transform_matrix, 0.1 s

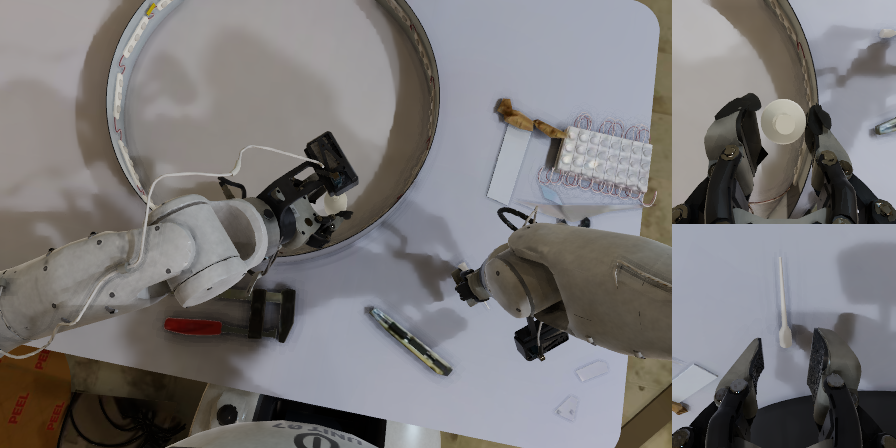R 329 -200 46, 2 2 -100, -64 77 0, 36. L 384 37 157, 48 -52 -71, -74 -68 0, 33. Camera 220 3 897, 18 3 -98, 19 -98 0
right matrix: -0.768 -0.640 0.024 0.329 -0.640 0.768 0.024 -0.200 -0.034 0.003 -0.999 0.046; gripper: 0.036
left matrix: 0.477 -0.737 0.478 0.384 -0.522 -0.676 -0.521 0.037 0.707 -0.001 -0.707 0.157; gripper: 0.033

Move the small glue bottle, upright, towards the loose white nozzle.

right matrix: -0.768 -0.640 0.024 0.329 -0.639 0.769 0.023 -0.200 -0.033 0.003 -0.999 0.046
left matrix: 0.504 -0.709 0.493 0.368 -0.497 -0.705 -0.505 0.005 0.706 0.010 -0.708 0.151; gripper: 0.000
